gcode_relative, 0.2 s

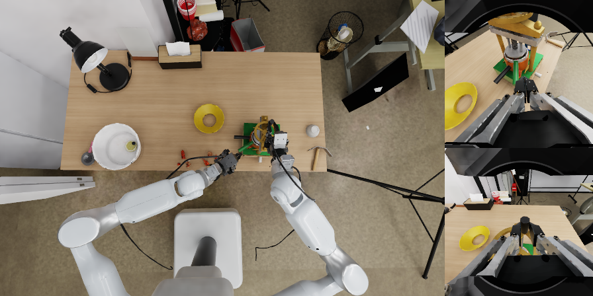R 687 -315 259, 90 4 -44, 4 -100 -1, 19. L 567 -195 164, 43 -66 -61, -84 -54 0, 3. Camera 474 -110 1127, 13 0 -99, -2 -100 0

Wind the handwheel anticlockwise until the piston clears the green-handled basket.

T1 G91 G1 X3.3 Y12.0 Z0.0 A0.0 B0.0 C0.0 S0.1
T2 G91 G1 X-0.6 Y-11.8 Z-6.6 A-0.6 B-0.5 C0.6 S2.7
